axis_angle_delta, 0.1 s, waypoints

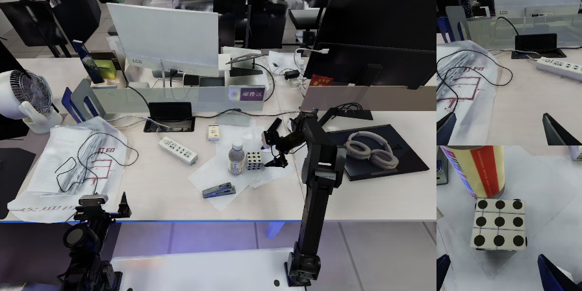R 421 -269 69, 0 69 -73, 100 -3 -3, 87. L 245 311 132, 99 4 -15, 2 -100 -8, 88. Camera -79 -62 794, 62 -1 -79, -5 -100 -2

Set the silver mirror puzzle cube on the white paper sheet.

right position: 0.3 2.2 -1.9; rotation: -0.23 -0.96 0.14 0.8; gripper: 8.8
left position: 0.0 0.0 0.0
